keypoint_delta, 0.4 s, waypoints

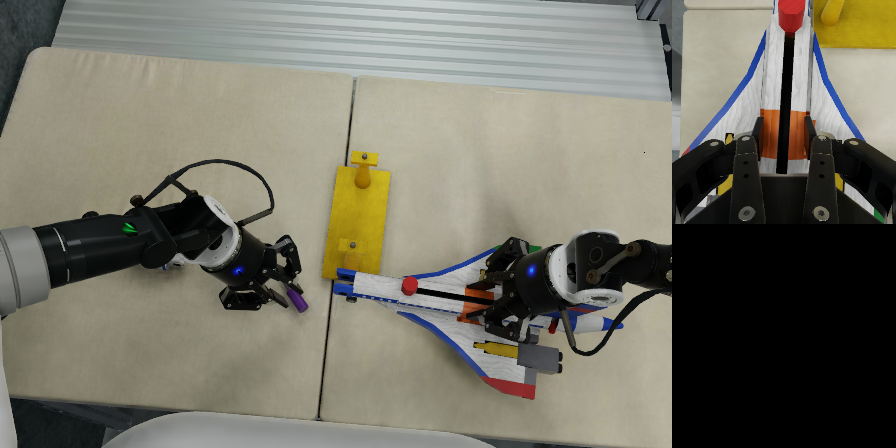R 194 842 246, -46 89 6, 11 -1 99, 38. L -71 910 279, 49 86 -13, -75 34 -57, 27. Camera 962, 0 92 40, 100 0 0

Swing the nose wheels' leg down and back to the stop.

R500500500504500537496501462 L489500493557471532508488508
